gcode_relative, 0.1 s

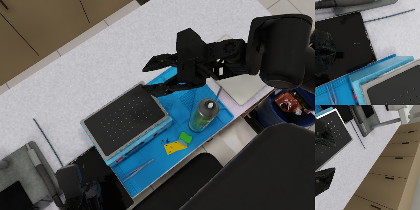R 398 -95 290, 54 61 -58, 75 -67 0, 43. L 292 208 87, 38 -12 -92, -37 -93 -3, 1. Camera 167 44 939, 23 -18 -96, -62 -79 0

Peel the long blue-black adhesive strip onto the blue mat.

T2 G91 G1 X-2.5 Y-1.7 Z1.9 A0.3 B-0.6 C-4.1 S0.0
